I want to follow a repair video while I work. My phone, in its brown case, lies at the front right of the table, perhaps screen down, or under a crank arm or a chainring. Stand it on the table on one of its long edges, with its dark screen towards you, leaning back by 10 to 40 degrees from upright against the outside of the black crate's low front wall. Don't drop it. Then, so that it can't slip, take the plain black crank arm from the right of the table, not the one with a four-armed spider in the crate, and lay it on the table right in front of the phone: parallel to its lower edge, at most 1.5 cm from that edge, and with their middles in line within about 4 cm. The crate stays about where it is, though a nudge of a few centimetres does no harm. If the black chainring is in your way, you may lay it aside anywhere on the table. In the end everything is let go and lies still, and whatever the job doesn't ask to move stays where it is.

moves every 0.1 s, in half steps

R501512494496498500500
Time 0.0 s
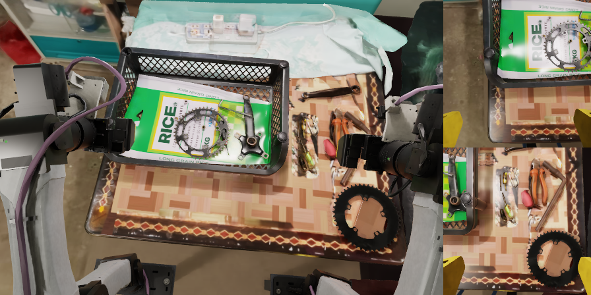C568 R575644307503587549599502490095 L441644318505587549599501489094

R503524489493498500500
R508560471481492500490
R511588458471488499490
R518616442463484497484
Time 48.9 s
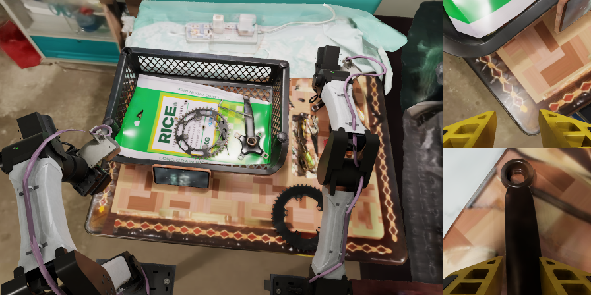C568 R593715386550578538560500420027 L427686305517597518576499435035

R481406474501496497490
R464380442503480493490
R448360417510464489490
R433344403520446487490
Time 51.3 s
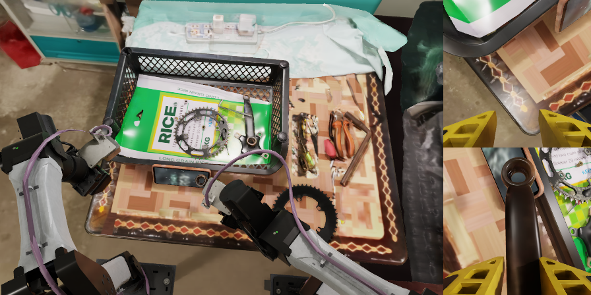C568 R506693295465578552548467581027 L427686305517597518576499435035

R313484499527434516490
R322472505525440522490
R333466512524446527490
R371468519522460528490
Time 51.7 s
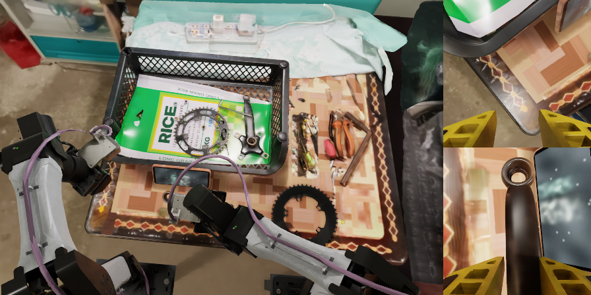C568 R485703293457580541519464591027 L427686305517597518576499435035

R398474526520470528490
R426478529518480529490
R440480535516486530490
R448478537516490530490
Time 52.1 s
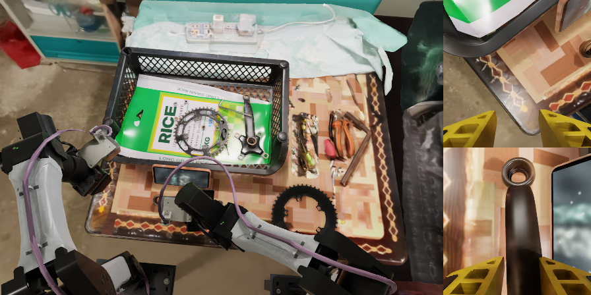C568 R478710295452580537509462592027 L427686305517597518576499435035

R457480536515492531490
R463472528512494528490
R465464519511494526490
R468460513512494523490
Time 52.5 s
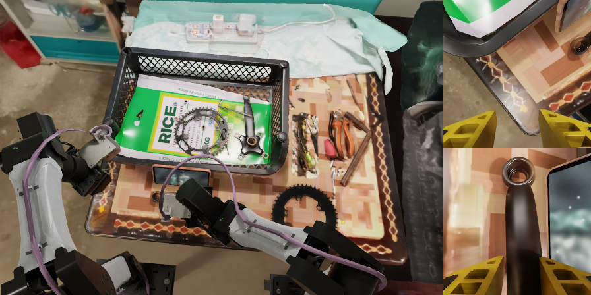C568 R476712297450578538510461592027 L427686305517597518576499435035

R470460512510494524490
R470460512509496522490
R471462511509496522490
R471462511509496522490
R471462511509496522490
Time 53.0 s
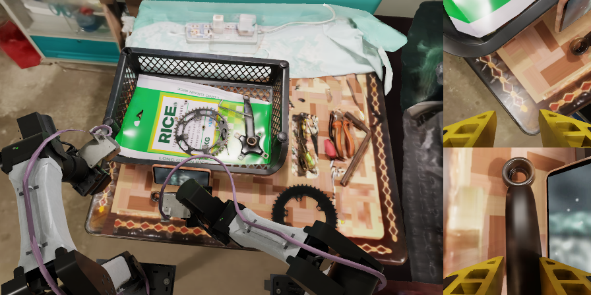C568 R476712297449577538509461592027 L427686305517597518576499435035

R471462511509496522490
R473462510508496521490
R473462510508496521490
R473462510508496521490
R473462510508496521490
R473462510508496521490
R473462510508496521490
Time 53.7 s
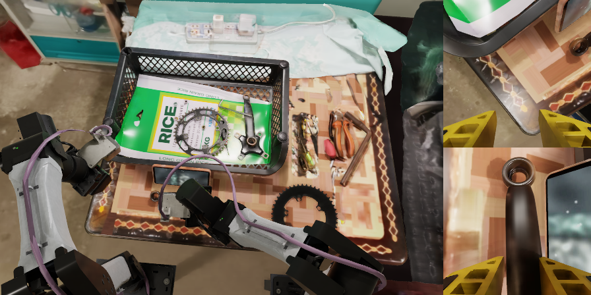C568 R476711297449577538509461592027 L427686305517597518576499435035

R476464510510496520490
R479466511509498518490
R483468511508498514490
R485470510507500512490
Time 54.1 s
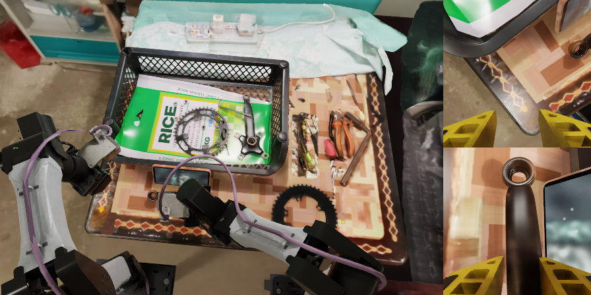C568 R474711298445575538510461591027 L427686305517597518576499435035

R486472508506500510490
R486472508506500510490
R487472510506500510490
R486472508506500510490
R486472508506500510490
R487470510507500512490
R486472508506500510490
R486472508506500510490
R487472510506500510490
R486472508506500510490
R487476517509500511490
R485482526511498514490
R483486534512498516490
R482492535511498517490
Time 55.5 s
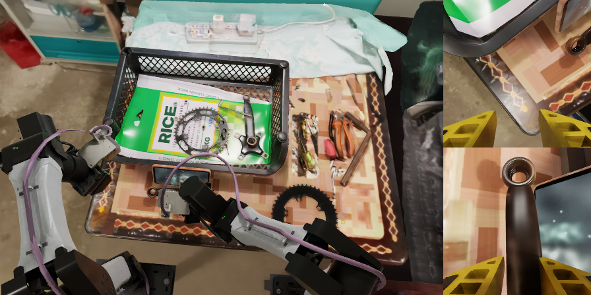C568 R474710300443572539511459591027 L427686305517597518576499435035

R483498525508498514490
R484498517507498512490
R486496511506498510490
R486496511507498507490
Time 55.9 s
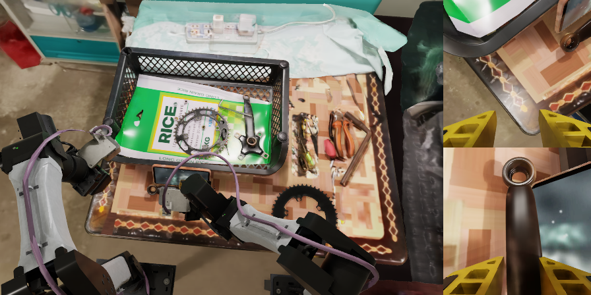C568 R473712302442571540512458590027 L427686305517597518576499435035

R493504507502498503490
R498514501500500500490
R498508501
R497502502
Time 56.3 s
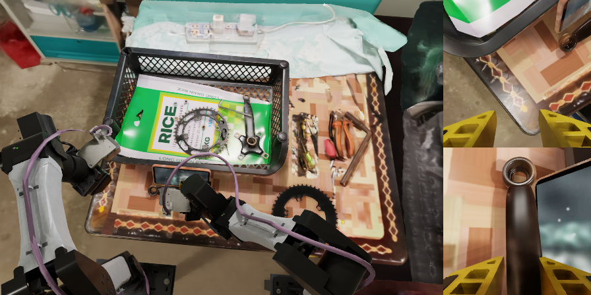C568 R474714302442571539511459590027 L427686305517597518576499435035

R497500502
R497500502
R497500502
R497500502
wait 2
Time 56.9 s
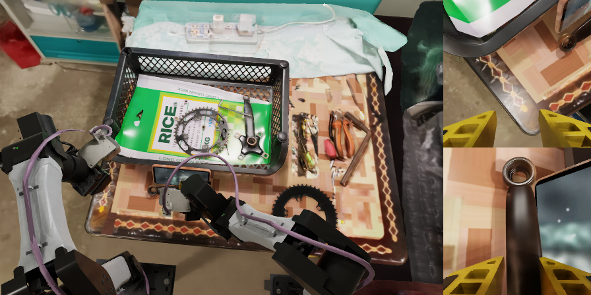C568 R473714302442571540511459590027 L427686305517597518576499435035

hold
hold
hold
R498498501500500500514
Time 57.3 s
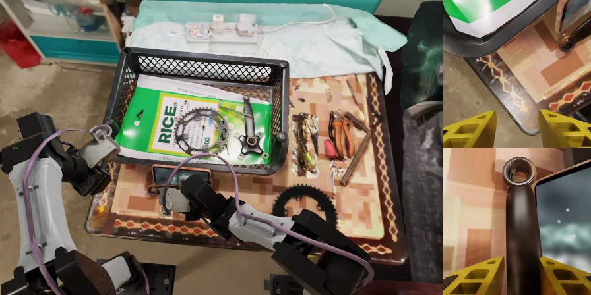C568 R473714302442571540511458590027 L427686305517597518576499435035

R498498501500500500510
R500500500500500500507
R503504498
R505506497
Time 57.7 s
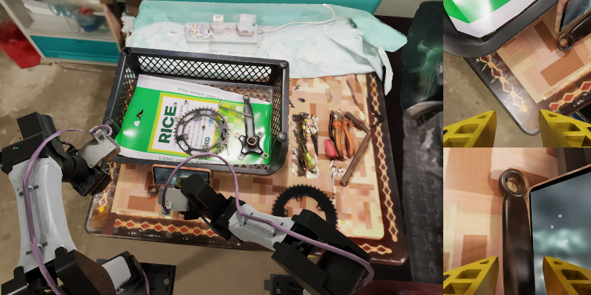C568 R472713303440569541512457589036 L427686305517597518576499435035

R507508496497500495500
R506510494497500495500
R507498496497500495500
R508490497497500495500
R512474500495502492500
R512458500494502490500
R520432502486508481506
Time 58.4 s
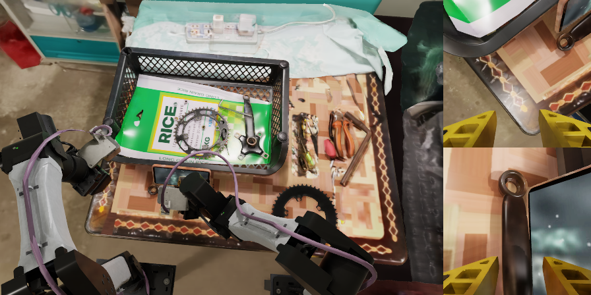C568 R472710303441570540511458590037 L427686305517597518576499435035

R532420499479514470506
R556412491466524448513
R583418479452530431509
R603434464445534419512
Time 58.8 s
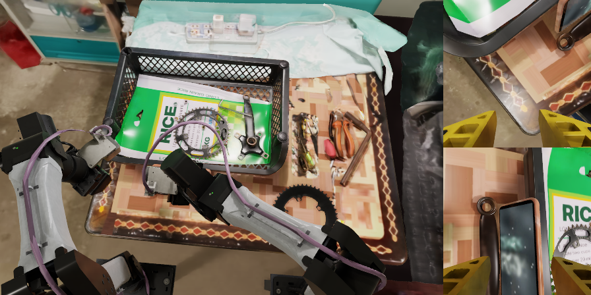C568 R471692307450578539514463592050 L427686305517597518576499435035

R618456450439534413508
R618498443442530418507
R614514441450524427500
R600520445463516445500
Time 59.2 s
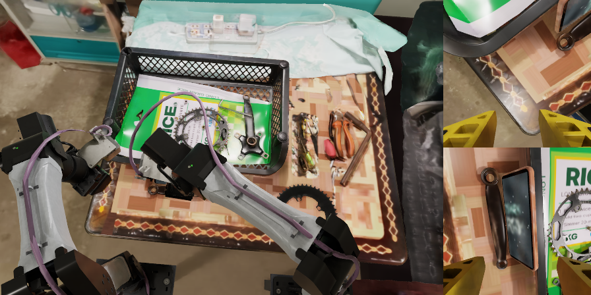C568 R478683305480595525518478596060 L427686305517597518576499435035

R577514457474510462500
R558510469483506473500
R542504481488504481500
R534502486492504484500
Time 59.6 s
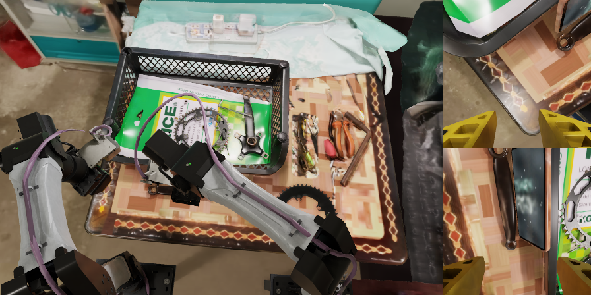C568 R482684302488597520519482597060 L427686305517597518576499435035

R530502488493504485500
R530502488493504485500
R529502489493502485500
R529500489493502485500
R528502488493502485500
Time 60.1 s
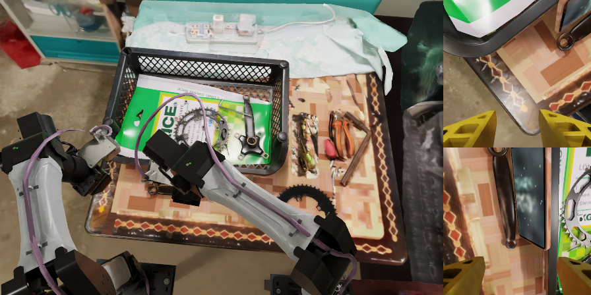C568 R483684302488597520519482597060 L427686305517597518576499435035

R528500488493502488500
R528502488493502488500
R528502488493502488500
R528502488493502488500
R528502488493502488500
R528502488493502488500
R526502489494502487500
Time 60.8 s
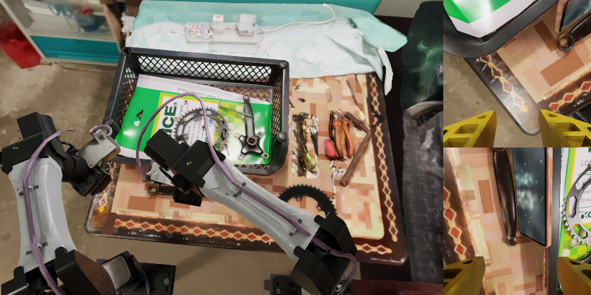C568 R484684302490598519519483597060 L427686305517597518576499435035

R520500490495502489500
R513498494497502492500
R510500496
R507502496
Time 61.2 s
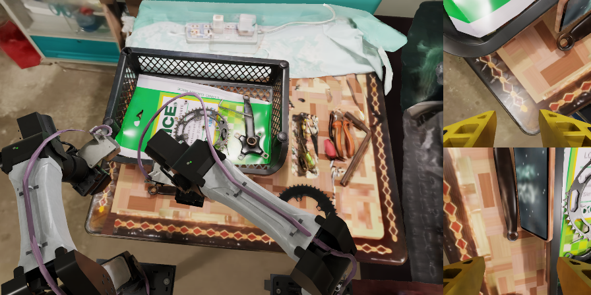C568 R485684301492598518520484597060 L427686305517597518576499435035

R507502496
R507502496
R505502497
R505502497
R505502497
R505502497
R505502497
R505502497
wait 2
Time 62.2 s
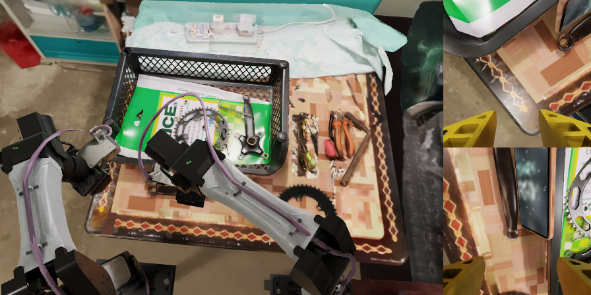C568 R486684301494598518520484597060 L427686305517597518576499435035

hold
hold
hold
hold
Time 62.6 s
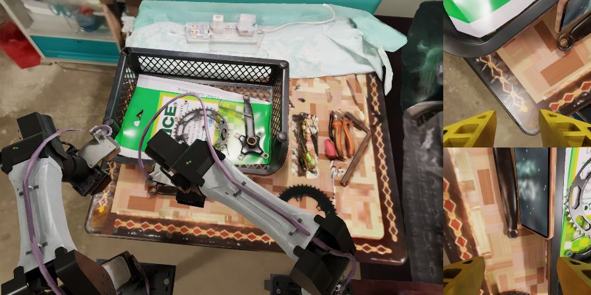C568 R486684301494598518520484597060 L427686305517597518576499435035

hold
hold
hold
hold
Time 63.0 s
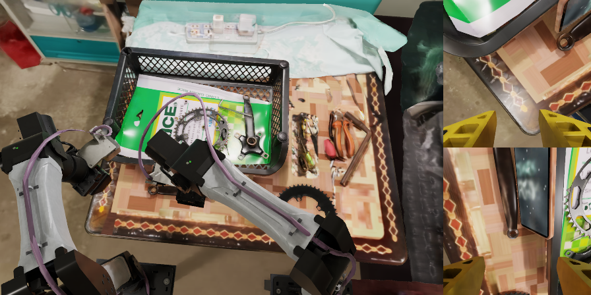C568 R486684301494598518520484597060 L427686305517597518576499435035

hold
hold
hold
hold
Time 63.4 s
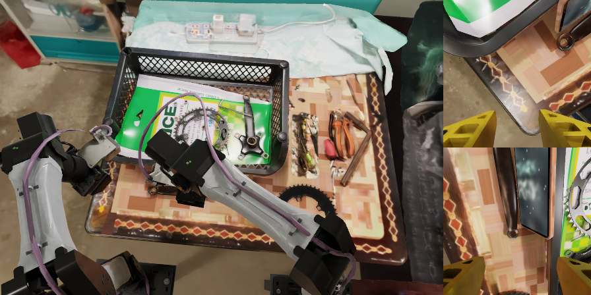C568 R486684301494598518520484597060 L427686305517597518576499435035

done
